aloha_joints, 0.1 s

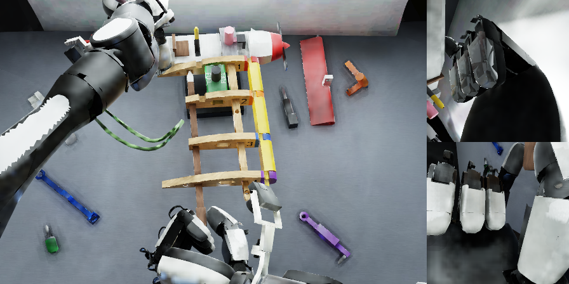R joints -43 -82 47 -153 -23 -10, 362 70 105, 61 6 -79, 8 -100 -1, 13, tips 38 91 67, 40 54 73, 25 72 4, 40 72 -9, 54 69 -26. L joints 15 -93 110 58 31 -3, 643 149 110, 6 -50 -86, 99 11 0, 46, tips 29 -104 71, 31 -35 73, 17 -69 6, 31 -69 -8, 46 -70 -20. Camera 169 52 745, 44 0 -90, 0 -100 0
[0.255, -1.627, 1.917, 1.009, 0.533, -0.044, 0.47, 0.029, -0.104, 0.071, 0.031, -0.035, 0.073, 0.017, -0.069, 0.006, 0.031, -0.069, -0.008, 0.046, -0.070, -0.020, -0.748, -1.439, 0.826, -2.671, -0.397, -0.169, 0.13, 0.038, 0.091, 0.067, 0.040, 0.054, 0.073, 0.025, 0.072, 0.004, 0.040, 0.072, -0.009, 0.054, 0.069, -0.026]

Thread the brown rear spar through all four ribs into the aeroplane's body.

[0.256, -1.624, 1.915, 1.008, 0.531, -0.042, 0.32, 0.028, -0.104, 0.071, 0.031, -0.035, 0.073, 0.017, -0.069, 0.006, 0.031, -0.069, -0.008, 0.046, -0.070, -0.020, -0.748, -1.438, 0.826, -2.669, -0.397, -0.169, 0.00, 0.038, 0.091, 0.067, 0.040, 0.053, 0.073, 0.025, 0.072, 0.004, 0.040, 0.072, -0.009, 0.054, 0.069, -0.026]
